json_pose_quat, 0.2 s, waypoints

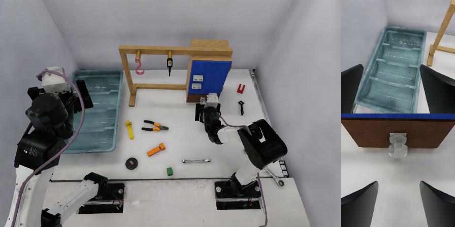R 388 -195 70, 92 -3 -40, -2 -100 2, 67. L 232 330 436, 95 28 -15, 27 -96 -8, 93. Camera -167 10 942, 53 -2 -85, -2 -100 1
{"right": {"position": [0.388, -0.195, 0.070], "rotation": [0.013, 0.835, -0.005, 0.550], "gripper": 0.067}, "left": {"position": [0.232, 0.330, 0.436], "rotation": [0.119, -0.753, -0.079, -0.643], "gripper": 0.093}}

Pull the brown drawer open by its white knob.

{"right": {"position": [0.398, -0.192, 0.082], "rotation": [0.006, 0.824, -0.015, 0.567]}}
